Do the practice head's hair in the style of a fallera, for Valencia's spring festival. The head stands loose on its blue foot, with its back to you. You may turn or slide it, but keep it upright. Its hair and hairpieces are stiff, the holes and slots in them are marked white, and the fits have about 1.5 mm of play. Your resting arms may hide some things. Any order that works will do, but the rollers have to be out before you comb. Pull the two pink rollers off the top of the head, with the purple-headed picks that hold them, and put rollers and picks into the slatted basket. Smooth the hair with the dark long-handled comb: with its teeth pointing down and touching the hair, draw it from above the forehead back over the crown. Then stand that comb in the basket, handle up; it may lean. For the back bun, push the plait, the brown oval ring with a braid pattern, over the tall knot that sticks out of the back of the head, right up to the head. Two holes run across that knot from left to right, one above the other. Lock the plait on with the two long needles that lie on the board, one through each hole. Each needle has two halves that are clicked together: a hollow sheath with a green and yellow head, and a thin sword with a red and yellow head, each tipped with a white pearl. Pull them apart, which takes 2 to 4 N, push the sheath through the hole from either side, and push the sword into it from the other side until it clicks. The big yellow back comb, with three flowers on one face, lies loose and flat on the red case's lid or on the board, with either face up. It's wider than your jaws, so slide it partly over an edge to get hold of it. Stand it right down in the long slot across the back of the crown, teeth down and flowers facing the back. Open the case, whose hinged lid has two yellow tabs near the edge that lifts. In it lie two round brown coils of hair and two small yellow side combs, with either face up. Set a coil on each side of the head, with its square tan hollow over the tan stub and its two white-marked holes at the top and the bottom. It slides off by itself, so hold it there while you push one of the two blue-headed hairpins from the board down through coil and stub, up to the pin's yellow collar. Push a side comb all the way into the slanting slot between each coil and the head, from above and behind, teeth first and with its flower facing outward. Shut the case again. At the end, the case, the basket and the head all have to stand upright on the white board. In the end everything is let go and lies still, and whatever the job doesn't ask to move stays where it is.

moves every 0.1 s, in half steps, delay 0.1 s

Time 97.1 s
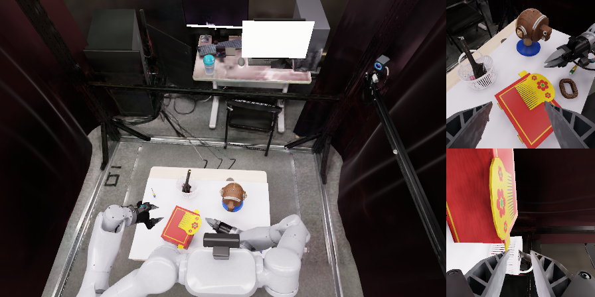C557 R476842352415510552494401509023e578772317 L425798346556575535554500416058e391748246

R496512494504504504500
R498512494504504502500
R498512494504504502500
R498510494
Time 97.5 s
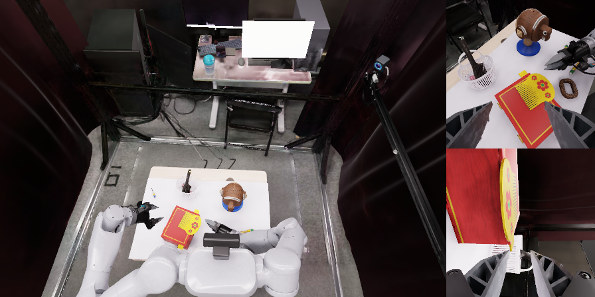C557 R475845351416506555496400506023e575776315 L425798346556575535554500416058e391748246

R498510494502502502500
R498508496
R498508496502502502500
R498506496504504502500
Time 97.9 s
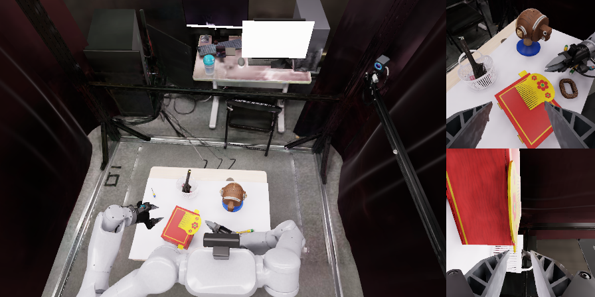C557 R475846350417505556497400505023e573778313 L425798346556575535554500416058e391748246

R498508496
R498510494502502502500
R500508498502504502500
R498510496502504502500
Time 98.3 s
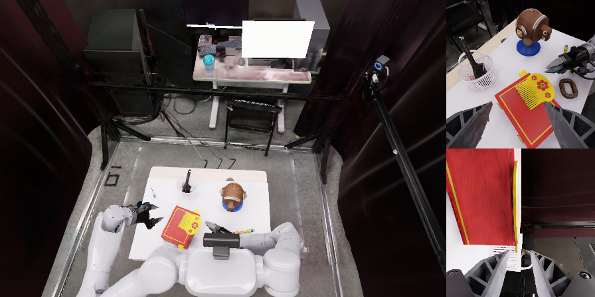C557 R475848349418503557498400502023e572780311 L425798346556575535554500416058e391748246

R498508496
R498506496502502502500
hold
hold
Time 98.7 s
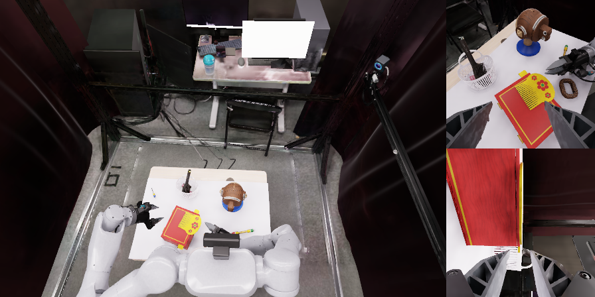C557 R475849349419501559499400501023e570782310 L425798346556575535554500416058e391748246

hold
hold
R492500501
R486500503
R482500503
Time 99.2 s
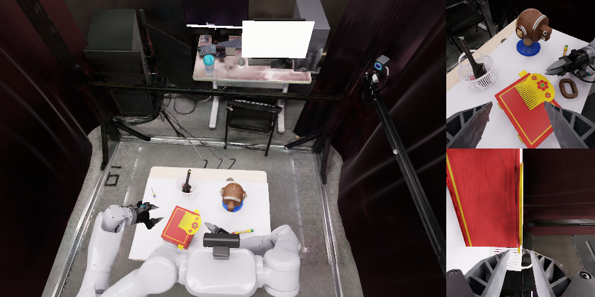C557 R474849349419500559500400501023e569782310 L425798346556575535554500416058e391748246

R482502503
R488502503
R490500503
R490502503
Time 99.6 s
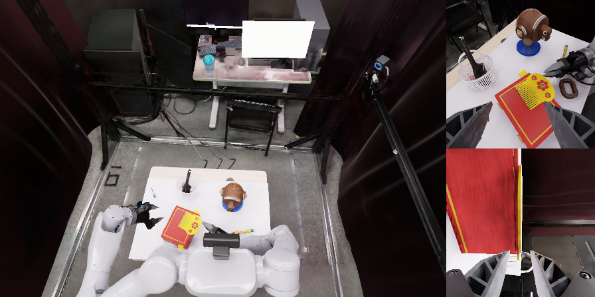C557 R471849349419500559500400501023e566783310 L425798346556575535554500416058e391748246

R488500505
R490502505
R492502503
R492502503
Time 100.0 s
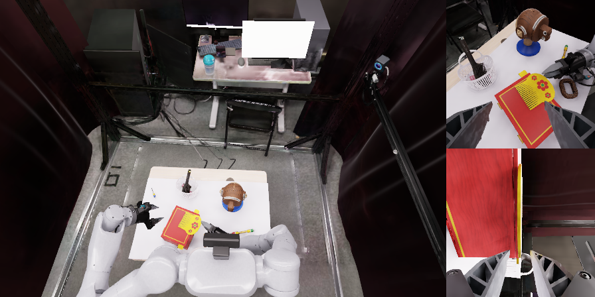C557 R469849350419500559500400501023e565783310 L425798346556575535554500416058e391748246

R492500501
R492500503
R492502505
R492502505
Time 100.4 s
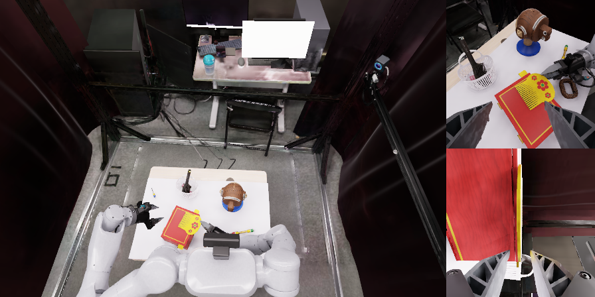C557 R467849351419500559500400501023e564783310 L425798346556575535554500416058e391748246

R492502505
R492502505
R494500506
R494500506
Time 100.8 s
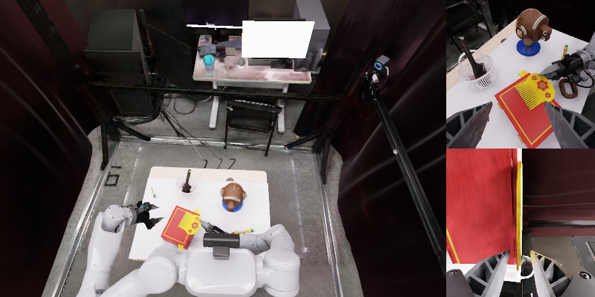C557 R466849352419500559500400501023e563784310 L425798346556575535554500416058e391748246

R496502504498500500478
R498500502498500500478
R500500502500500498491
hold
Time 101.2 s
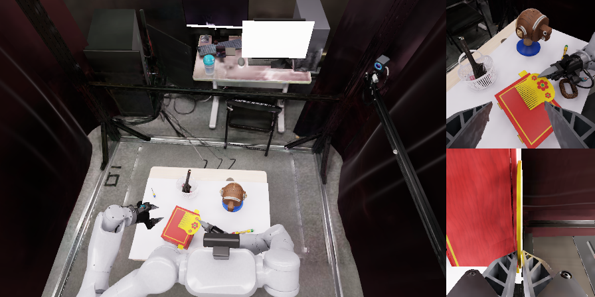C557 R465849352419501559500400502003e562784311 L425798346556575535554500416058e391748246

hold
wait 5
R504476498
R508450497500498498498
R516426505507488490498
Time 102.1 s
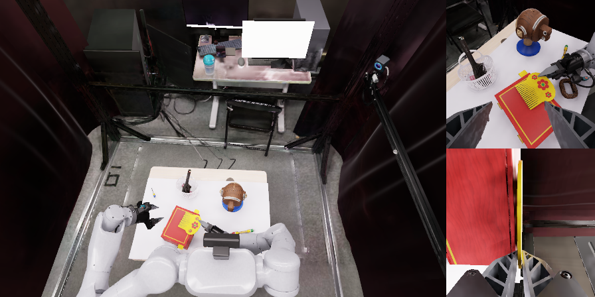C557 R465846352419502559498400502003e565781313 L425798346556575535554500416058e391748246

R521416513511482481498
R526422524516478477498
R524430524516476477498
R526444526516476475498
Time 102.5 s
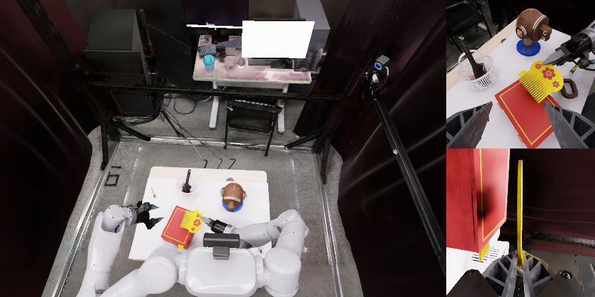C557 R469833353413511548484401494003e577766323 L425798346556575535554500416058e391748246

R524448524516474475498
R524456524516474475498
R522458524518476475498
R522462524518476473498
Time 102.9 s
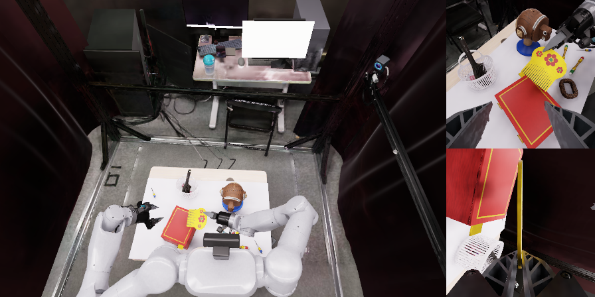C557 R474825356409524533468407480003e582748331 L425798346556575535554500416058e391748246

R521466521516474473498
R521466523516474475498
R521468521516474475498
R509478515511486487498
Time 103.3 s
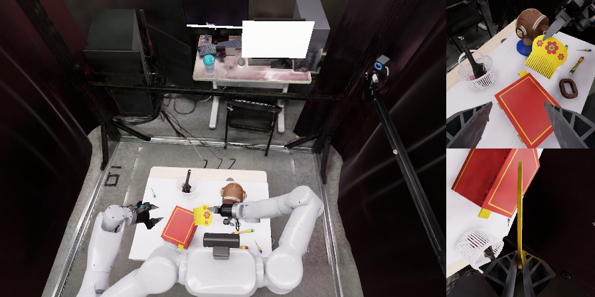C557 R480819360411542518454420462003e583732335 L425798346556575535554500416058e391748246

R499486508504496496498
R496498496
R496498496
R496498496
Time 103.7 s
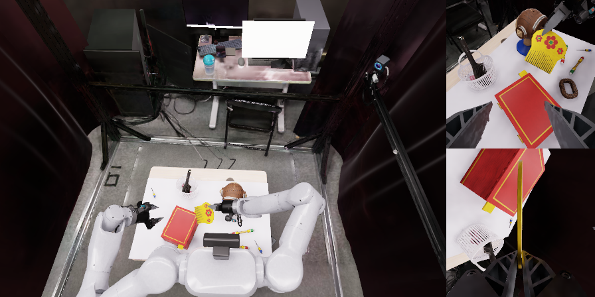C557 R480818362412543517453421459003e583727336 L425798346556575535554500416058e391748246

R496498498
R496498498
R496498498
R496498498
R496498498
R496498498
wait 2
R508488507507488490498
R519480513513478479498
R524474524518476473498
R525472522516476473498
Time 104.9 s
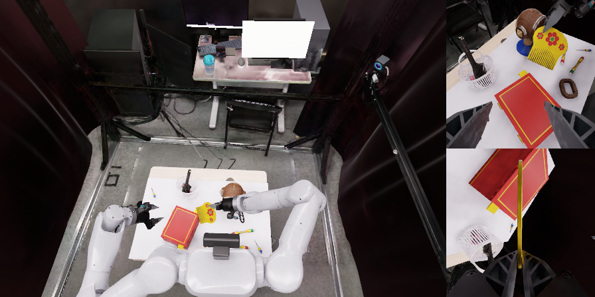C557 R483816362415551511451428451003e581721336 L425798346556575535554500416058e391748246

R525472522516476473498
R525474522518476471498
R524476524518474471498
R524474524516474473498
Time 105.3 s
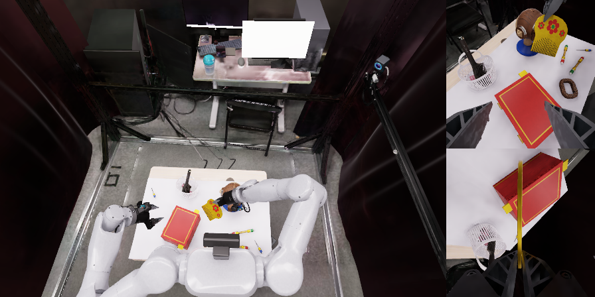C557 R488811365425567502448444435003e577708336 L425798346556575535554500416058e391748246

R524474526516476473498
R524474524518476473498
R523474522518474473498
R525474522516474473498
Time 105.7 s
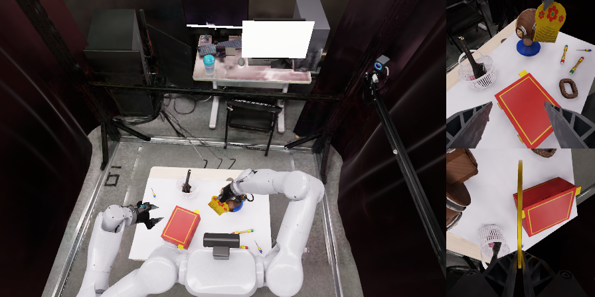C557 R493807369440580498452462421003e571698335 L425798346556575535554500416058e391748246

R524474524516476473498
R524474524516476473498
R524474524516474473498
R524476524516476471498
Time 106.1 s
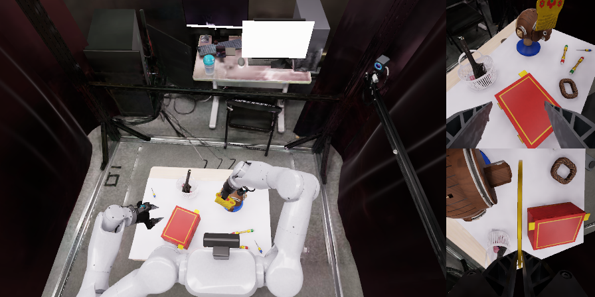C557 R498802372457590497462479410003e563689333 L425798346556575535554500416058e391748246

R524476524516476471498
R523474522516474473498
R515488517511484483498
R507500511507494492498
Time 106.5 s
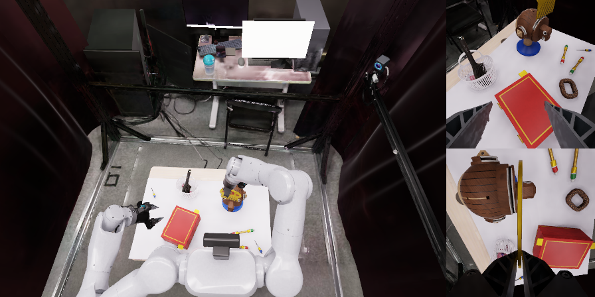C557 R503798376475597500476494403003e556684330 L425798346556575535554500416058e391748246

R508508507502496494498
R508508507502496494498
R506510504502496494498
R506510504502496494498
